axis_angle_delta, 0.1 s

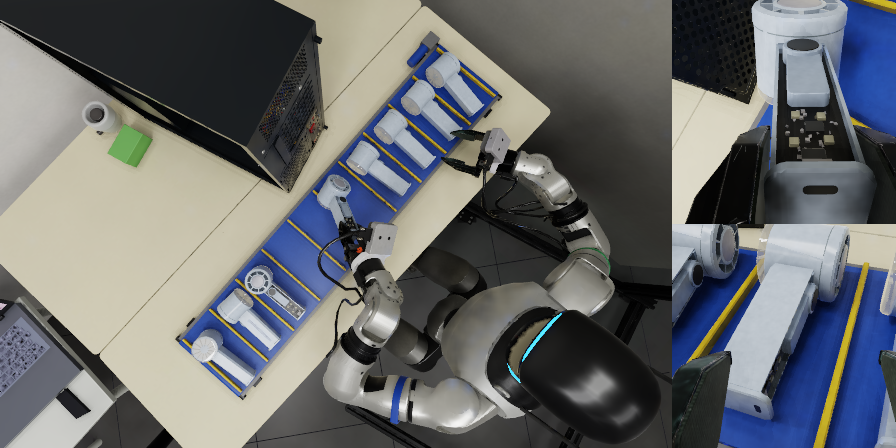R 293 -249 90, 88 35 -31, 37 -93 -2, 56. L 334 34 142, 74 -31 -59, -65 -54 -53, 29. Camera 329 79 867, 4 -4 -100, -73 -69 0

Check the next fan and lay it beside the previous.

right position: 0.0 0.0 0.0; rotation: -0.63 0.65 0.43 0.1; gripper: 5.6
left position: -0.9 -2.5 -2.1; rotation: 0.38 -0.90 0.20 21.4; gripper: 1.6
